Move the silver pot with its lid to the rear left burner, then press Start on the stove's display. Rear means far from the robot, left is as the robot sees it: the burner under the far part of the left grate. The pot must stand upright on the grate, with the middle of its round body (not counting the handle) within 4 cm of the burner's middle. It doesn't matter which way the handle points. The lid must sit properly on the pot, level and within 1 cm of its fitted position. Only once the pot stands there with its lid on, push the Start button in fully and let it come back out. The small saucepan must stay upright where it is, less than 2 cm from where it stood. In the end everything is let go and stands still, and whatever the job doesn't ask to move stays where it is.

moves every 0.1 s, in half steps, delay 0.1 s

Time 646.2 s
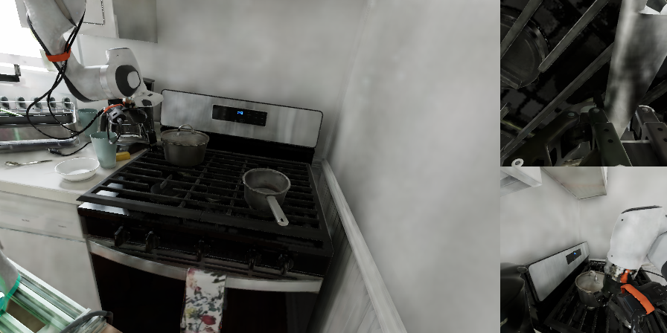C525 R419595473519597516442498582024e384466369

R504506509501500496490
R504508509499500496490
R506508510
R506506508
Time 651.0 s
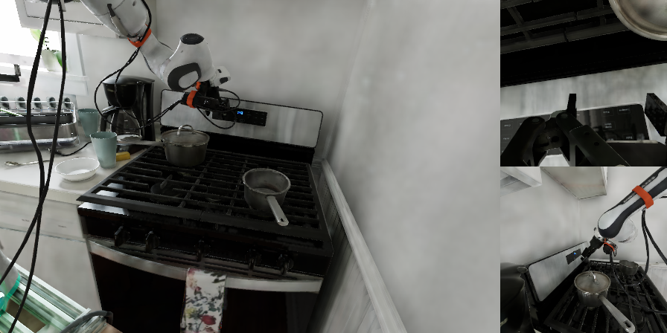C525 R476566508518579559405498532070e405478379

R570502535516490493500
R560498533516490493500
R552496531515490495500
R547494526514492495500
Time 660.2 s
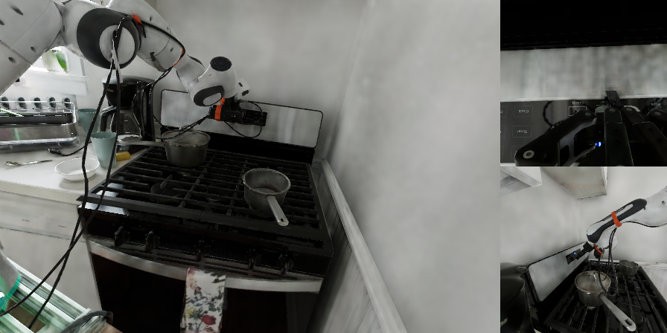C525 R493573527514571569402500520000e420500391

R510512535
R511510531
R510510529
R509510525
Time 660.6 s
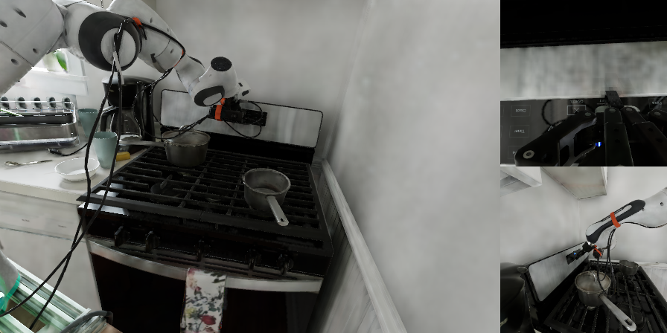C525 R493573528514571569402500520000e419501392

R509508525
R509508523
R507508522
R507510522
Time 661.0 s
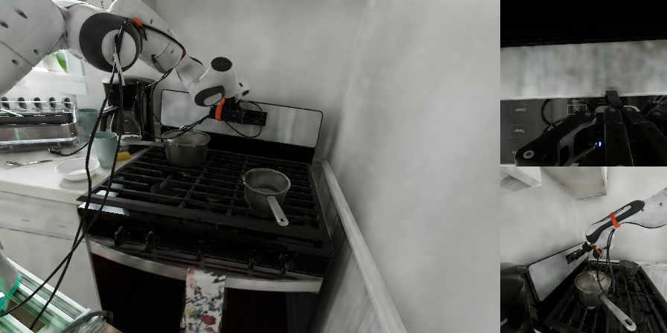C525 R493573529514570569402500520000e420501392

R507510522
R507510522
R507510522
R507510522
R507510522
R509504521
R512494519
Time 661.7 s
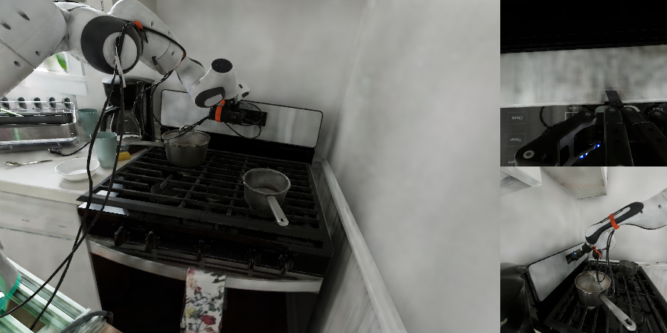C525 R493576529513572568402499520000e420503393

R509484521
R508482520
R508482520505500497500
R508482520505500497500
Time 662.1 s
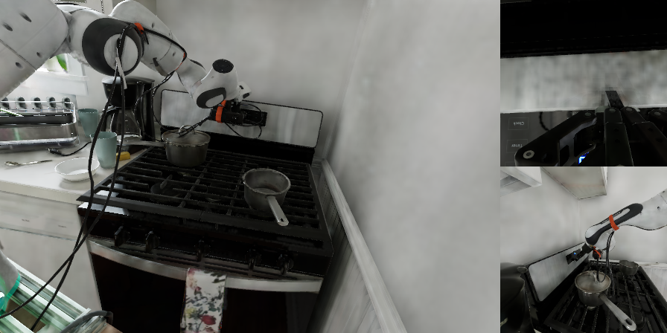C525 R493576529513573567402499520000e420503393

R504480507505502497500
R503476495505502497500
R502472482505502497500
R500470467505502497500
R498466454507502497500
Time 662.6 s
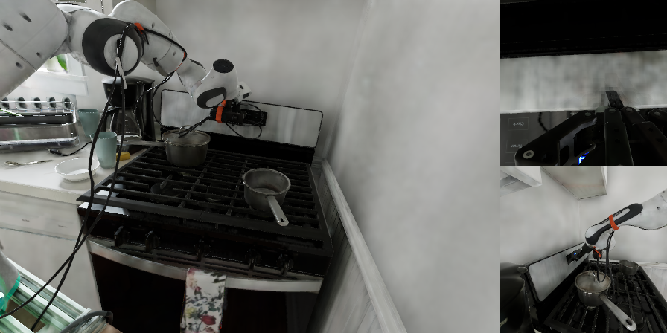C525 R493577528513573567402499520000e420503393

R494460445507500497500
R493458453507500497500
R491460469505498497500
R489464485505500495500
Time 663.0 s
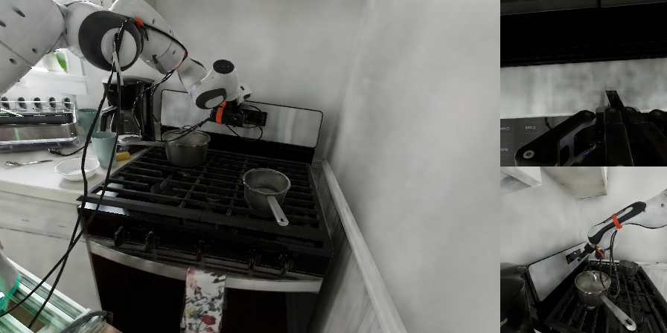C525 R494576524513573567402498521000e421500390

R488468499505498495500
R492472506505500495500
R495472511505500495500
R501474515505500495500
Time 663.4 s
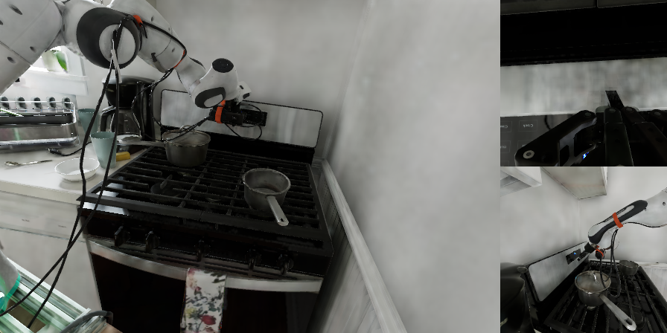C525 R493576524513573567402499520000e420499390

R505474514505500495500
R510476517505502495500
R513476522507502496500
R513476522507502497500
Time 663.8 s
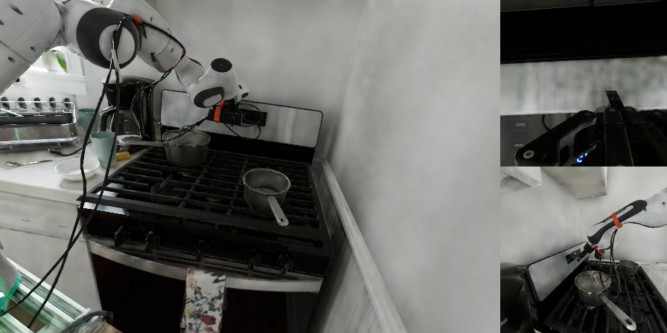C525 R492576525513573567402499520000e420500391

R512476517507502497500
R513476513505502497500
R512474509505502497500
R512474509
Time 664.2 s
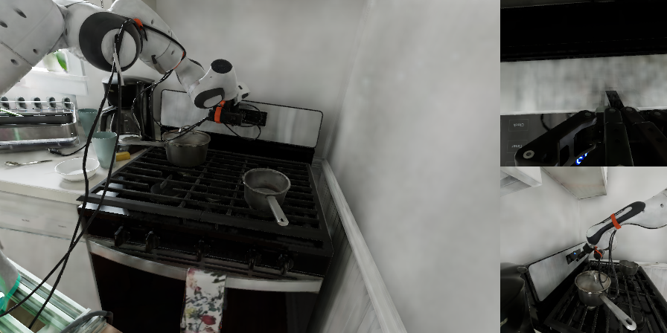C525 R492576527513573568402499520000e420501391

R510474509
R510474509
R511474507
R511474507
R509474506
R509474506
R509474506
R509474506
R509474506
R509476506
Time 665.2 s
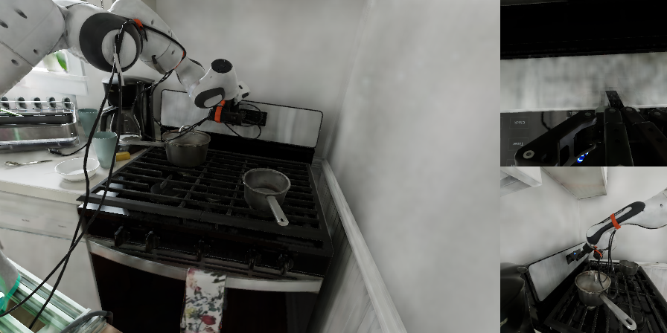C525 R493575527513572568402499520000e420501392

R505484503
R502492500
hold
hold
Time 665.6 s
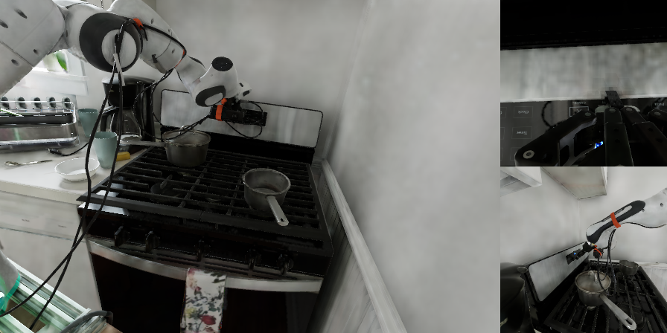C525 R493573528514571569402500520000e420501392

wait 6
R500498502
R501498506
R500498508
R502500511
R503500513
R505502514
R507504516
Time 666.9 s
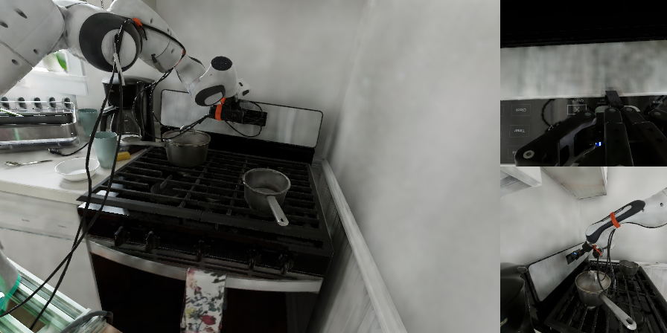C525 R493573528514571569402500520000e420501392

R506506518
R506508518
R506508518
R500500500
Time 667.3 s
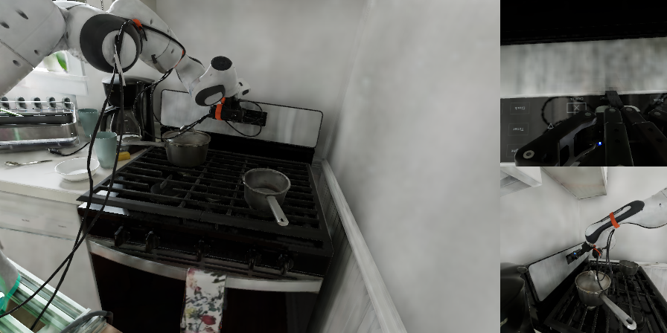C525 R493573529515571569402500521000e419502392

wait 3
R497494470500500500540
R493486443500500500540
R489482423500500500540
R479454405500498500540
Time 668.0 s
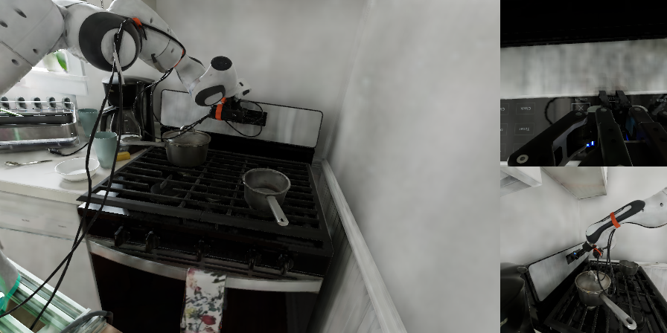C525 R494572527516571569402500522018e419500391

R474430393498496500540
R468404392498496500540
R464392393496496499537
R460422417496494501527
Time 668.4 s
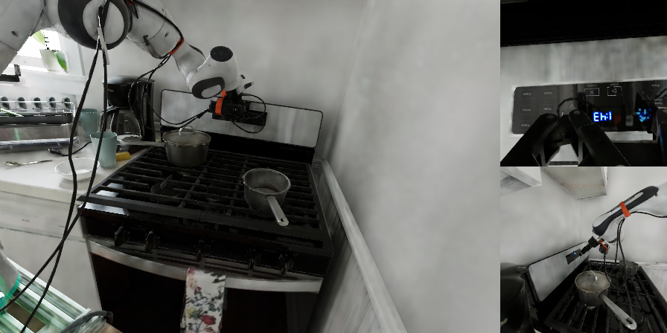C525 R495562516517569570403500523057e418490383

R459460439495494503517
R465494459495492503508
R472512473495494503500
R476516480496494501500
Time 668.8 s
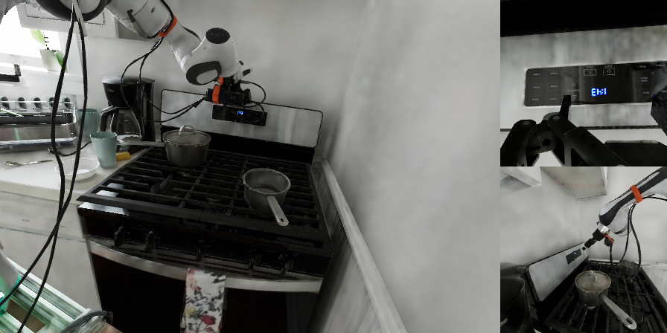C525 R493553510517570570403500524080e414481376

R481510483496494501500
R483504486498494500500
R485500486498494500500
R485500486498494500500
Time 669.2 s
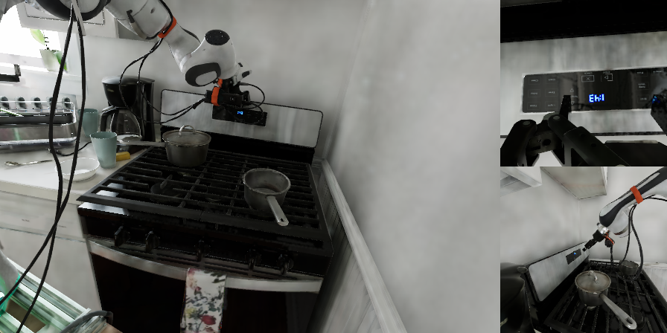C525 R492555509516570569403500523080e414481376

R485500486498494500500
R485500486498494500500
R485500486
R485500486
R485500486
R487500487
R488498489
R491498494
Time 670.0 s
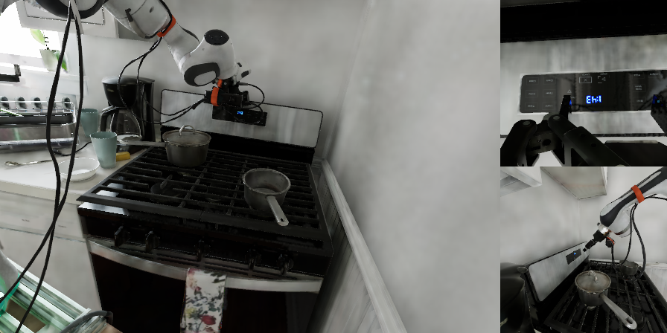C525 R491555508516570569402501521080e414481375

R495500497
R494502499
R496502499
hold
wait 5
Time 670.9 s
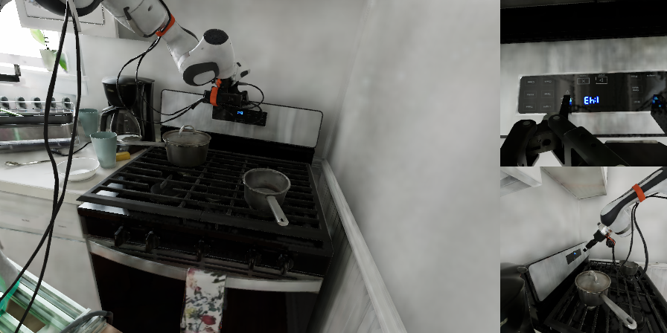C525 R490555508515571569402501521080e413480375

hold
hold
hold
hold
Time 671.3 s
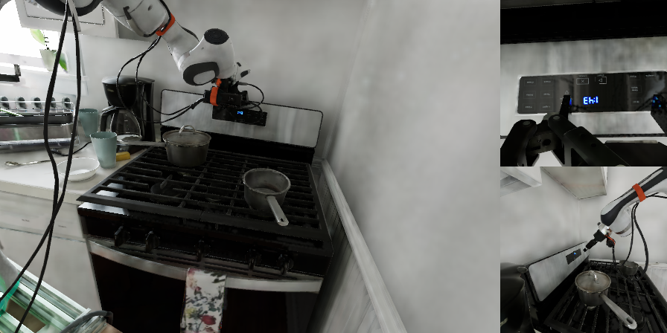C525 R490555507515571569402500521080e413480375

hold
hold
hold
